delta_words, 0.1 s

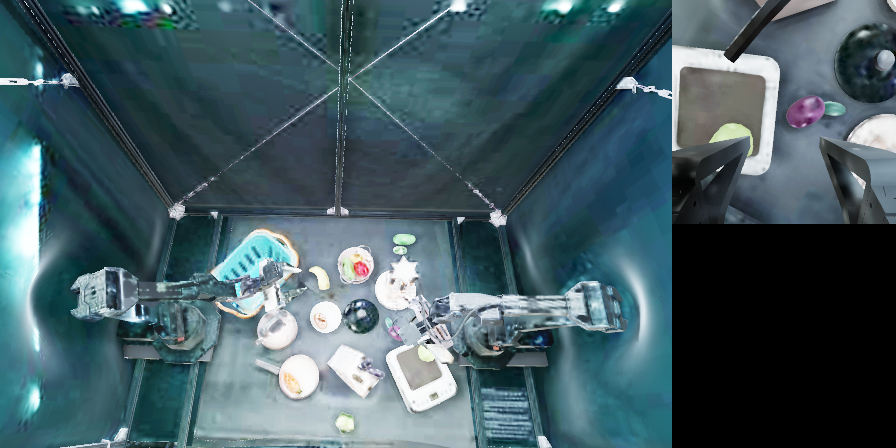R 247 1102 207, -30 94 -15, -48 -2 87, 55. L -87 1080 354, 89 36 28, -31 2 95, 55. Camera 1256, 2 89 45, 100 -2 0

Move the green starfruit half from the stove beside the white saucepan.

R right 22 down 15 away 17 tipright 2 open 1 L right 0 tipaway 0
